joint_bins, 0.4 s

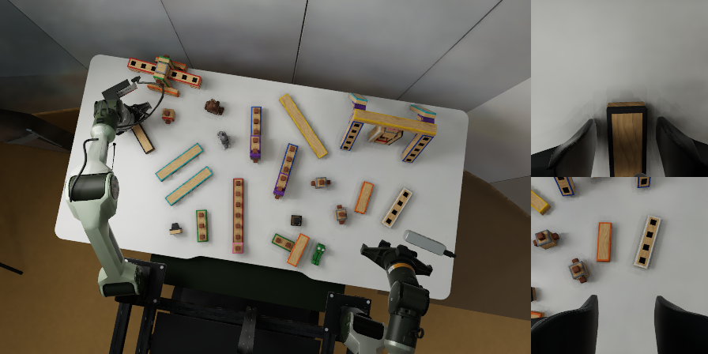R joints -8 52 -38 0 52 0, 216 -336 239, 44 -5 -90, -13 -99 -1, 39. L joints 13 133 -91 2 45 -28, 446 435 16, 10 8 -99, 66 -75 0, 50. Camera 210 -23 1295, 11 2 -99, 18 -98 0

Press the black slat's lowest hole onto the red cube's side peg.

128 128 128 128 128 128 99 128 128 128 129 128 127 20
